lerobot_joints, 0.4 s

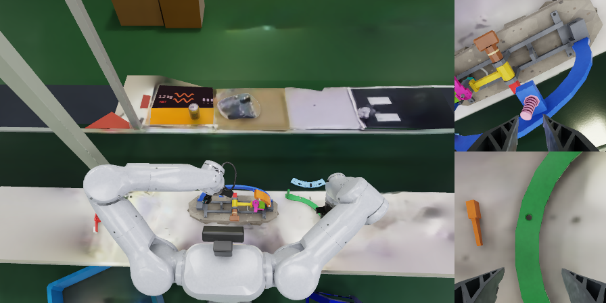R joints 32 -46 -97 -86 -55 -44 -10, 284 -464 73, -24 -5 -97, -5 100 -4, 44. L joints -45 -59 33 -125 5 -29 -52, 331 37 292, 24 -10 -97, 45 90 2, 19. Camera -124 -32 1317, 53 4 -85, 3 -100 -2
{"right_j1.pos": 31.6, "right_j2.pos": -45.6, "right_j3.pos": -96.7, "right_j4.pos": -85.6, "right_j5.pos": -54.6, "right_j6.pos": -43.5, "right_j7.pos": -10.3, "right_grip.pos": 54, "left_j1.pos": -45.4, "left_j2.pos": -58.6, "left_j3.pos": 33.4, "left_j4.pos": -125.2, "left_j5.pos": 4.6, "left_j6.pos": -28.5, "left_j7.pos": -52.0, "left_grip.pos": 23}

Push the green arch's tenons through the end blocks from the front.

{"right_j1.pos": 30.7, "right_j2.pos": -46.6, "right_j3.pos": -97.7, "right_j4.pos": -85.0, "right_j5.pos": -54.6, "right_j6.pos": -42.5, "right_j7.pos": -11.3, "right_grip.pos": 55, "left_j1.pos": -45.4, "left_j2.pos": -58.6, "left_j3.pos": 33.4, "left_j4.pos": -125.2, "left_j5.pos": 4.6, "left_j6.pos": -28.5, "left_j7.pos": -52.0, "left_grip.pos": 23}
